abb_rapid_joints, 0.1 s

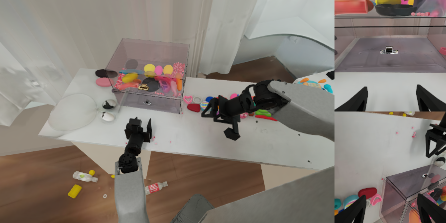R joints 54 -45 -35 141 44 23 55, 314 -344 180, 51 29 -81, 58 59 57, 64. L joints 2 2 -32 -90 0 8 22, 541 -189 68, 59 -80 -15, -81 -59 0, 60. Torso joints -415. Base. Head -45 55. Camera 186 4 704, 41 -39 -82, -70 -71 0
T_ROB_R: MoveAbsJ [53.6,-44.8,-34.6,141.1,43.9,23.1,55.2], vmax, fine, tool0;
T_ROB_R: g_MoveTo 63.7;
T_ROB_L: MoveAbsJ [2.3,2.3,-32.4,-89.7,-0.4,8.4,21.6], vmax, fine, tool0;
T_ROB_L: g_MoveTo 60.4;
Set_torso [-415.0];
Set_base [0.0,0.0,0.0];
Set_head [-44.8,55.2];

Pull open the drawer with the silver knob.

T_ROB_R: MoveAbsJ [50.5,-42.9,-34.4,140.4,44.5,29.8,58.9], vmax, fine, tool0;
T_ROB_R: g_MoveTo 65.3;
T_ROB_L: MoveAbsJ [2.8,2.0,-32.4,-88.7,-0.4,8.3,21.6], vmax, fine, tool0;
T_ROB_L: g_MoveTo 62.0;
Set_base [-0.1,0.0,0.0];
